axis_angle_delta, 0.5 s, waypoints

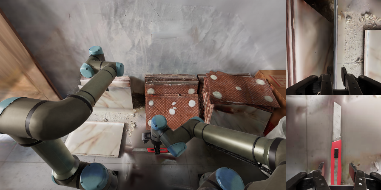R 200 6 63, 0 0 -100, 100 2 0, 56. L 564 364 232, 0 0 -100, -100 5 0, 24. Camera -128 58 930, 67 4 -74, 4 -100 -3

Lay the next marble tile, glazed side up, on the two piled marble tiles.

right position: 0.0 0.0 0.0; rotation: 0.12 0.96 -0.24 0.1; gripper: 5.6
left position: -0.1 2.2 0.1; rotation: -0.22 -0.92 0.31 0.1; gripper: 0.0
